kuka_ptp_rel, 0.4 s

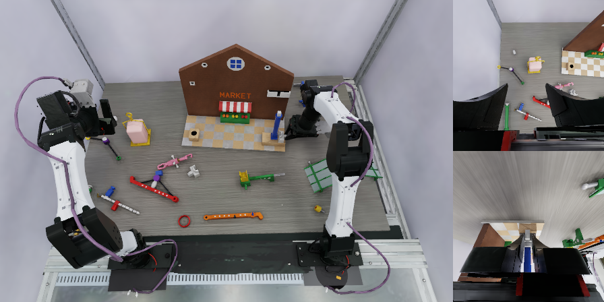R joints 4 125 102 -66 -8 99, 427 -219 53, 0 14 -99, -100 9 1, 14. L joints 23 76 76 -36 20 14, 360 411 257, 82 -1 -57, 0 -100 2, 86. Camera -162 7 966, 50 1 -87, -1 -100 -2

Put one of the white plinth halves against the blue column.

R: PTP_REL {A1 0.73, A2 -0.10, A3 -0.39, A4 0.39, A5 0.04, A6 0.72}
R: GRIP(12.6)
